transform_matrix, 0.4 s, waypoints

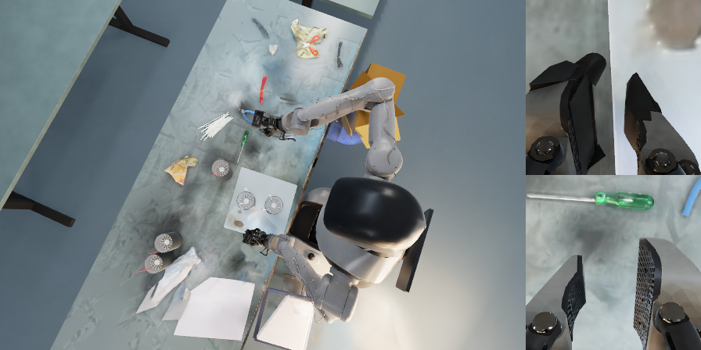R 493 -278 285, 67 12 -74, 17 -98 0, 26. L 373 222 21, 81 14 -57, 9 -99 -12, 9. Camera 319 90 1424, 7 -14 -99, -92 -39 -1
right matrix: 0.724 0.174 0.667 0.493 0.126 -0.985 0.120 -0.278 0.678 -0.003 -0.735 0.285; gripper: 0.026
left matrix: 0.582 0.086 0.809 0.373 -0.047 -0.989 0.139 0.222 0.812 -0.119 -0.571 0.021; gripper: 0.009

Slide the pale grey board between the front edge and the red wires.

right matrix: 0.724 0.173 0.667 0.493 0.126 -0.985 0.119 -0.278 0.678 -0.002 -0.735 0.285
left matrix: 0.586 0.065 0.808 0.369 -0.044 -0.993 0.111 0.205 0.809 -0.100 -0.579 0.022
